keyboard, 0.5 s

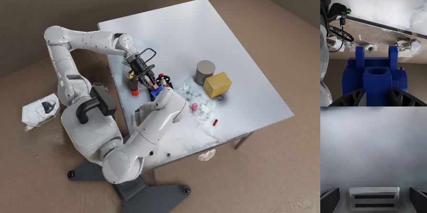R -98 1187 477, 0 100 0, 12 0 -99, 74. L -36 883 637, 57 50 -65, 74 4 68, 25. Camera 1199, 0 86 51, 100 0 0

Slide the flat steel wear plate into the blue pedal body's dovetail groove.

R> d1 r1 x41 L> x25
